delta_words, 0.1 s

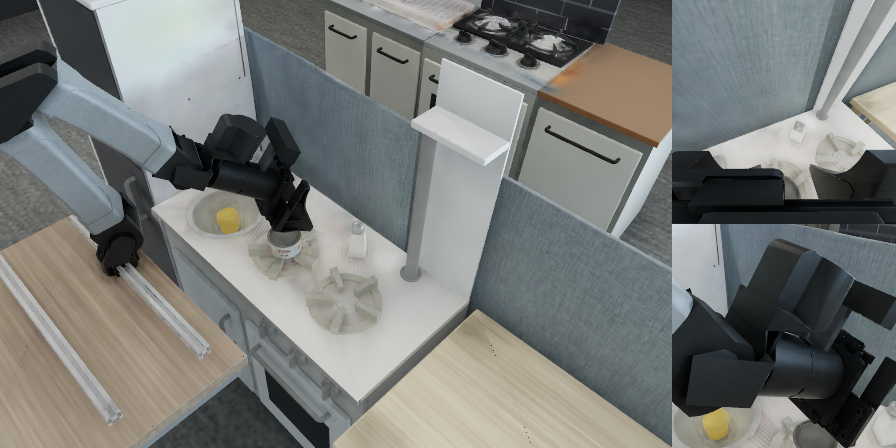R -68 692 732, 78 54 30, 35 0 -93, 74. Camera 796, 0 70 71, 100 0 0

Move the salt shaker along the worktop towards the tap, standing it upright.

R right 27 near 6 tipnear 1 cw 7 tipleft 5 close 1
